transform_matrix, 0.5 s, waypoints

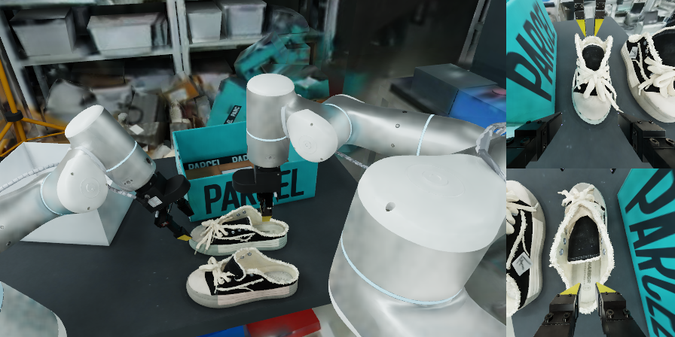R 680 -195 92, 1 0 -100, 99 -15 1, 19. L 712 12 70, -7 -50 -86, -99 16 -1, 83. Camera 1 4 761, 79 -19 -59, -23 -97 0
right matrix: 0.155 0.988 0.013 0.680 0.988 -0.155 0.003 -0.195 0.005 0.012 -1.000 0.092; gripper: 0.019
left matrix: -0.140 -0.988 -0.068 0.712 -0.852 0.155 -0.499 0.012 0.504 -0.012 -0.864 0.070; gripper: 0.083

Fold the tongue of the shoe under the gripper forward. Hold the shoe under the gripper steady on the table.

right matrix: 0.156 0.988 -0.002 0.677 0.988 -0.156 0.002 -0.196 0.002 -0.003 -1.000 0.049; gripper: 0.059
left matrix: -0.144 -0.986 -0.082 0.704 -0.850 0.166 -0.500 -0.010 0.506 -0.003 -0.862 0.036; gripper: 0.084
